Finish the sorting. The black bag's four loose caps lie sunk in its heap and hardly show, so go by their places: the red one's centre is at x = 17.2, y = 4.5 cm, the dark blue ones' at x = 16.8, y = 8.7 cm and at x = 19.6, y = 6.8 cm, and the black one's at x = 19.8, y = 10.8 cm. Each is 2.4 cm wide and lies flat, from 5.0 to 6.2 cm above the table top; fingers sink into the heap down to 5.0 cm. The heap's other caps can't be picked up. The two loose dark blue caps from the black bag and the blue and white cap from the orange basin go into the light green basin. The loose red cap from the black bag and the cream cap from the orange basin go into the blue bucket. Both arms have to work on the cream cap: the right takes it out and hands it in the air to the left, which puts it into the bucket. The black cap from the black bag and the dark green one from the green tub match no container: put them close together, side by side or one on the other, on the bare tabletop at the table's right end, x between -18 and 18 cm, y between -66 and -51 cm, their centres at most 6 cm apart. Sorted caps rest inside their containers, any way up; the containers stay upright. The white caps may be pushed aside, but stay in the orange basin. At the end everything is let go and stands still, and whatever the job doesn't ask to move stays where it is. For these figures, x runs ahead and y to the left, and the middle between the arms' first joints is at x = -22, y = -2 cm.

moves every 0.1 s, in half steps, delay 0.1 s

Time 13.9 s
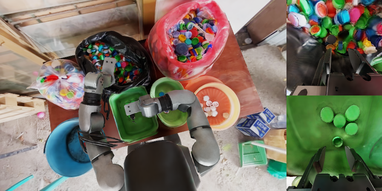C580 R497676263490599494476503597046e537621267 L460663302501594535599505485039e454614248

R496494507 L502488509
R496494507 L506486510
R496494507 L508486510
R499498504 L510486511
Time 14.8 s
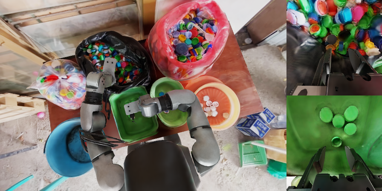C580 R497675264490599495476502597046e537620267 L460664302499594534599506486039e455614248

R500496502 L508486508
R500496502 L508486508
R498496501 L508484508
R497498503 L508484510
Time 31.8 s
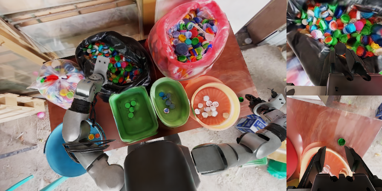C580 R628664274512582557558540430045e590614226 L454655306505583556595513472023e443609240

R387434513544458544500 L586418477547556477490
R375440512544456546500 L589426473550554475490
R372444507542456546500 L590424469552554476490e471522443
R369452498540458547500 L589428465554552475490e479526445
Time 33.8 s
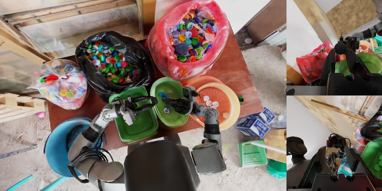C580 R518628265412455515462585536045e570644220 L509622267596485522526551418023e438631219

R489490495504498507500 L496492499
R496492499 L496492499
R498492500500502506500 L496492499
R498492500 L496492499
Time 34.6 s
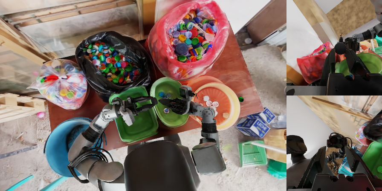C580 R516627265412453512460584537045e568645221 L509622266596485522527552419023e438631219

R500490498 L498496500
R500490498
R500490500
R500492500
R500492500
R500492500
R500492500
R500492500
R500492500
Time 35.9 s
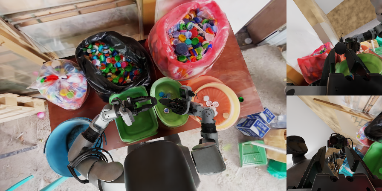C580 R516626265413452512459583537045e568645221 L508621266596484522527552419023e438631219

hold
hold
hold
hold
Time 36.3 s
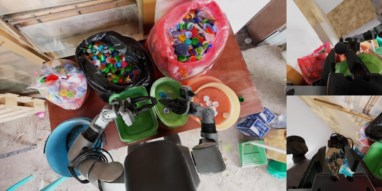C580 R516626265414451512458583537045e567645221 L508621266596484522527552419023e438631219

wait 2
R482490499
R461478498
R455472497
R457474497
R468482498
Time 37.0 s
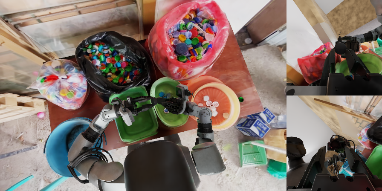C580 R510622265414451513459583538045e564647221 L508621266596484522527552419023e438631219

R473486499
R484494498
R492498498
R497500497500498500472
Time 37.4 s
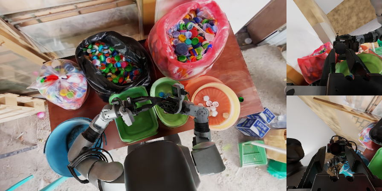C580 R507620265414451513459583538045e562648223 L508621266596484522527552419023e438631219

R496500499500498500472
R496500499500498500484
R499500498500498500493
R499502498500498500493
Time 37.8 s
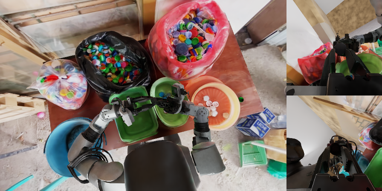C580 R506620265414451513459583538024e562648223 L508621266596484522527552419023e438631219

R499500498500498500493
hold
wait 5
L502502500500500500517
L502500500498500500517
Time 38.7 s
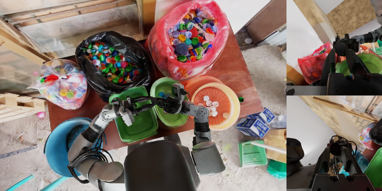C580 R506620265413451512459583538024e562648223 L508621266596484522527552419025e438631219

L500500500500500500511
hold
hold
hold
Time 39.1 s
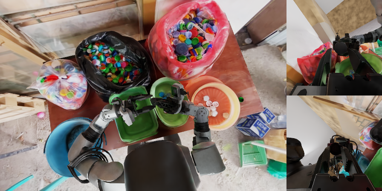C580 R506620265413451512458583537024e562648223 L509622266596484522527551419038e438631218

hold
R510508501498510493490 L478504497493494502500
R521514499497518487490 L455508491484486506500
R559532503494532476504 L438514509471474509500
R594548505489540468500 L437518529463466509500
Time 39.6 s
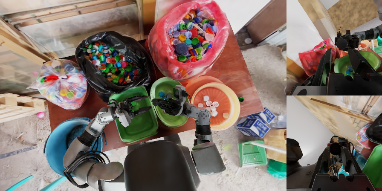C580 R509623265412456519465586537024e564646218 L503624266595490529530547417038e435627214

R626556509485544461490 L439528555454460511511
R640552511485542461490 L440538567449456514511
R648548511483542463504 L441544578449452514506
R654548512479544462500e534448457 L442550582449450516500
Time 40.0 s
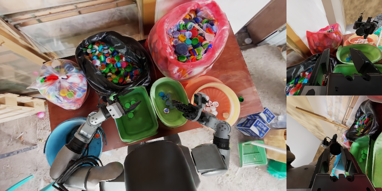C580 R530633265412480543495594533024e573638206 L492629275585508552548527417049e431619211

R658548511477544459490 L442558582448450518500
R662544510475544459490 L438566581446450519500
R665544509472546458504 L437570579446448519500
R669540508469548459500 L435574576445448521500e523512570
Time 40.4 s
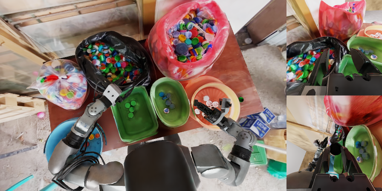C580 R556641267424507564523596516024e580629201 L482638290565534568569510429049e432617217

R670538504467548459490 L434576574447448524500e534512579
R673538503466548456490 L430574571447446524500
R673538501466550456504 L430568565452448525500
R676538497464552454500 L437574554453452523500
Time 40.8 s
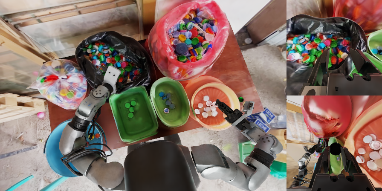C580 R583649269447537576546588489024e586620203 L474650303538562569587501451049e438618231

R677540495462554453490 L445570540460460521500
R674542491462554453490 L451562529466464518500
R664548488462552455504 L460546519478474515500
R657554484460552455500 L469530515484480514500
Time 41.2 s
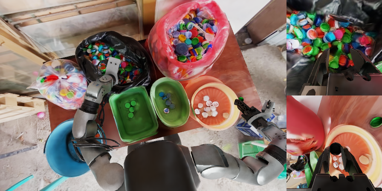C580 R610656269482563575559568456024e589615210 L468662309518580557596500470049e448618242

R633566478457550458490 L477510511493490511500
R616572474457548460490 L486498507499496506500
R587568473461540465504 L490492506
R569562472465534468500 L494490507
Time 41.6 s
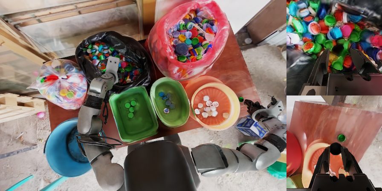C580 R630668270516578560555543429024e590617219 L465666310511584553597502477049e451617245

R550546475473526475490 L496490507
R537536476478520480490 L496490507
R528518478487512486504 L496490507
R521504483492506492500 L496490507
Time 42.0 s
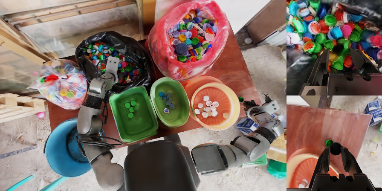C580 R635676268532583546548528417024e589621224 L465666310511584553597502476049e451617245

R516498486495504495490 L496490507
R513496489495502495490 L496490507
R512492493497502495504 L496490507
R512492493497502495500 L496490507
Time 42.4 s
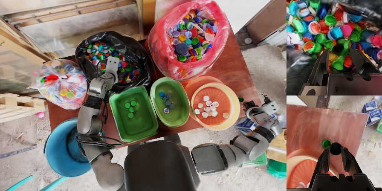C580 R636678267533583544547526416024e589622224 L465666310511584553597502476049e451617245

R512492493497500495490 L499492506
R512492493497500495490 L499494504
R512492493497500495504 L500496502
R512492493497502495500
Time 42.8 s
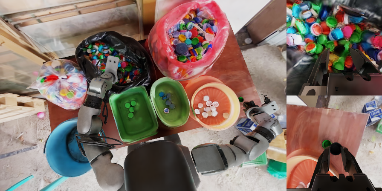C580 R636678267533583544547526416024e589622224 L464665311510584554597503477049e451617245

R512492493497502495490 L501496502
R514492493497502495490 L501496502
R514492493497500495504
R513492491497502495500
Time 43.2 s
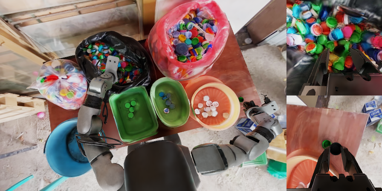C580 R636678267533583544547526416024e588622224 L464665311510583554597503476049e451617245

R513492491496502493490
R512492493498502493490
R512492493497500495504
R513492491
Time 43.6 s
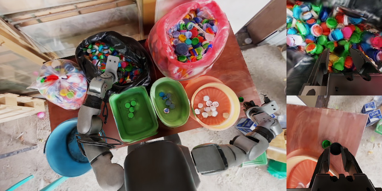C580 R636678267534583544548525416024e588622224 L464665311510583554597504476049e451617245

R513494489497502495490
R512492493
R512492493497502495504
R513492491
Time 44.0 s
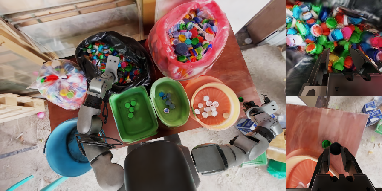C580 R636678267534583544548525416024e588622224 L464665311510583554597504476049e451617245

R513492491497502495490
R512492493
R512492493499502496504
R515502489500508494500 L499516498
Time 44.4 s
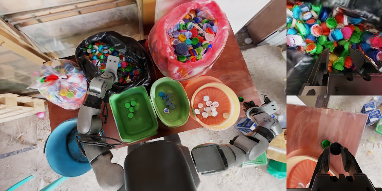C580 R636678267534583543548525416024e588622224 L464665311510583554597504476049e451617245

R518512488502516490490 L498532493
R520516487503518488490 L497540495
R520508493503516488504 L499538496
R522500495502514490500 L500528500
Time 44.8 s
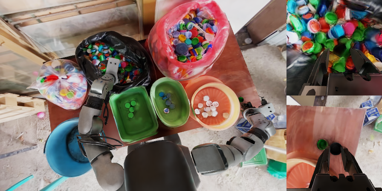C580 R636682266538582542542525413023e587625223 L464669310510583554597504476049e451619245

R518500492502512492490 L497524497
R517496492500508492490 L499516498
R515494491500504494504 L499512498
R512492493499502496514 L499508498498498500466
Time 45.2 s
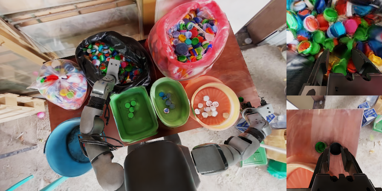C580 R637683266542581541538525411023e586627223 L464672311510583555597504476049e452621244

R512490493499502496512 L499508496498498501466
R513470491495492495507 L497508495498500501480
R513448489493480494500 L497506495498500501493
R502426492492460492500 L497506495498500500493
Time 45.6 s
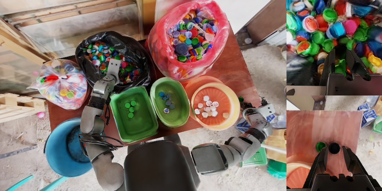C580 R638681265542581542541524412034e587625222 L464672311510583555597504476023e452621245

R492416498490446489500 L497506495498500501493
R476424498488434489512 L497506495
R468432498486432488512 L495506495
R461450492485430488506 L497506495
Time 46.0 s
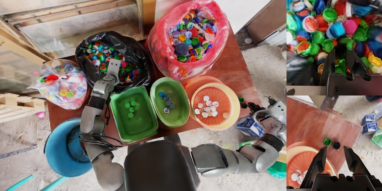C580 R635668264530581550569518429042e590616216 L464672311510583555597504476023e452621245

R459458492485430488500 L497506495
R457466491485428486500 L497506495
R457472491486428484500 L497506495
R457480489486428484500 L497506495
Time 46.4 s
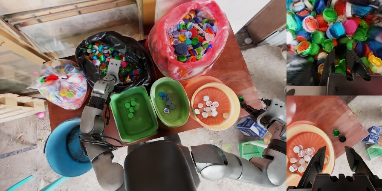C580 R627662262511585551593509464046e591607211 L464672311510583555597504476023e452621245

R459484490486428484500 L497506495
R462488486484430481500 L497506495
R463494484484430481500 L497506495
R467500483482430481500 L497506495
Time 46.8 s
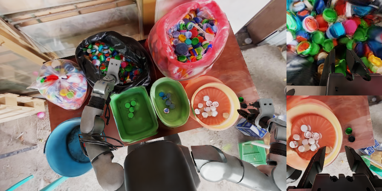C580 R617661259496590544600502506046e591601209 L464672311510583555597504476023e452621245

R471504484482428481500 L499506496
R478512480480430481500 L499506496
R483518477478430480500 L497506495
R494530476476436480500 L499506496
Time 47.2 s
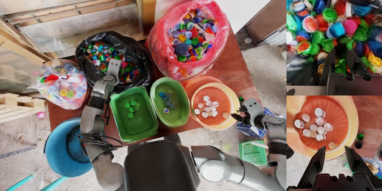C580 R610663257486594530588498547046e591598210 L464672311510583555597504476023e452621245

R505540472474440479500 L499506496
R517546475478452480500 L497506495
R523546475480460482500 L497506495
R524538479484472483500 L499506496
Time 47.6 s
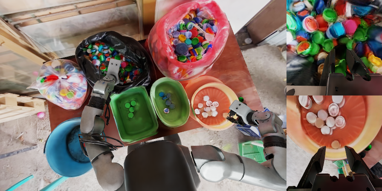C580 R607670254486598513566499575046e592599214 L464672311510583555597504476023e452621245

R523530483485480486500 L497506495
R522516487490490489500 L497506495
R521504491494496490500 L499506496
R518498492498500491500 L499506496
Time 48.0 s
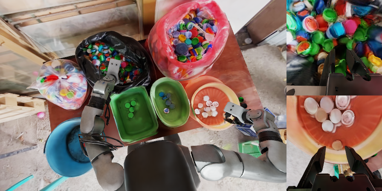C580 R608675253489599505556502583046e592602218 L464672311510583555597504476023e452621245

R517496496500500494500 L499506496
R517496498500500494500 L499506496
R517496498500500494500 L499506496
R515496498500500494500 L499506496
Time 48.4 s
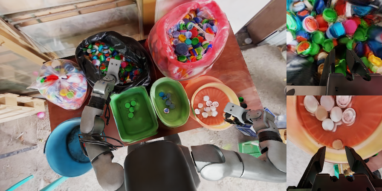C580 R608675252489599505556502583046e592602218 L464672311510583555597504476023e452621245

R517494498500500494500 L499506496
R517494498500500494500 L499504496
R517494498500500494500 L499504498
R517494498500500494500 L499504498
R517494498500500494500 L499504498
R512496501 L499504498
R506498501 L499504498
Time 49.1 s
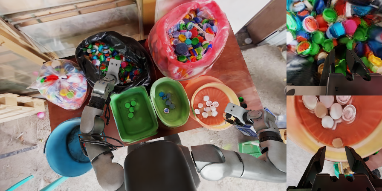C580 R610675252491600504556502583046e592602218 L464672311510583555597504476023e452621245

R504498501 L499504498
L499504498
L499504498
L499504496
L499504498
R503512505 L496482499500502500490
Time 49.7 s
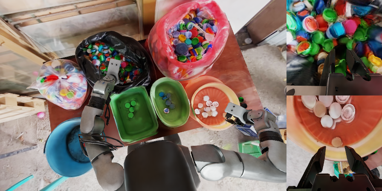C580 R610675252491600504556501583046e592602218 L464672311510583555597504476023e452620244

R502524509 L494460499502508500490
R500532502 L514424495506518500490
R501532490 L537390499513528497490
R501526490 L582388486513536497490
